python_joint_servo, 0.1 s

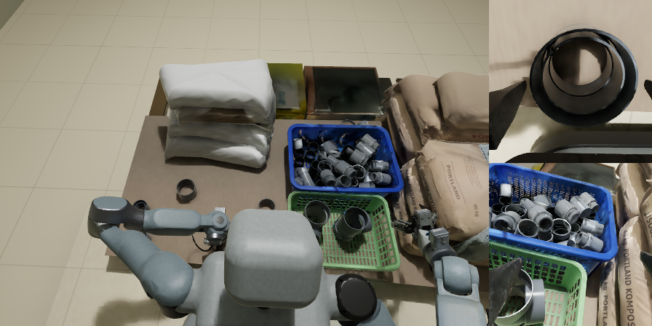R joints -146 52 108 126 55 -18 -24, 326 -521 382, 87 0 -50, 15 -95 26, 101. L joints -6 -37 81 -124 -141 7 -67, 248 152 70, 1 -1 -100, 0 -100 1, 100. Camera -91 39 1337, 52 2 -85, 4 -100 0
right.servo_j([-2.540, 0.899, 1.891, 2.193, 0.963, -0.321, -0.423])
right.gripper.move(0.101)
left.servo_j([-0.103, -0.645, 1.419, -2.169, -2.458, 0.129, -1.166])
left.gripper.move(0.100)

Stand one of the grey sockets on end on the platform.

left.servo_j([-0.068, -0.667, 1.438, -2.125, -2.423, 0.121, -1.135])
left.gripper.move(0.097)
